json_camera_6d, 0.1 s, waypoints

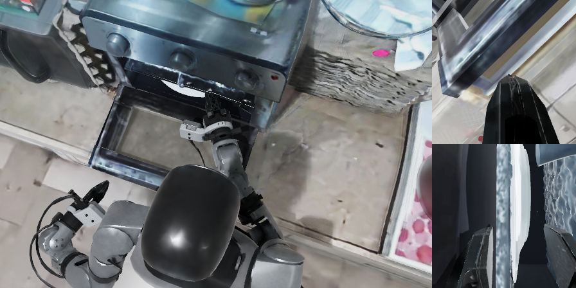R -17 -119 920, -26 -89 37, 3 -39 -92, 43. L -276 102 963, 53 -70 48, 55 72 42, 0. Camera 950, 0 -28 -96
{"right": {"position": [-0.017, -0.119, 0.920], "rotation": [-0.965, 0.228, -0.127, 0.028, -0.394, -0.919], "gripper": 0.043}, "left": {"position": [-0.276, 0.102, 0.963], "rotation": [0.639, -0.039, -0.768, 0.553, 0.718, 0.424], "gripper": 0.000}}

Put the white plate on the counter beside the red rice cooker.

{"right": {"position": [-0.025, -0.126, 0.909], "rotation": [-0.960, 0.251, -0.127, 0.027, -0.365, -0.931], "gripper": 0.044}, "left": {"position": [-0.276, 0.102, 0.964], "rotation": [0.639, -0.042, -0.768, 0.553, 0.719, 0.421], "gripper": 0.000}}
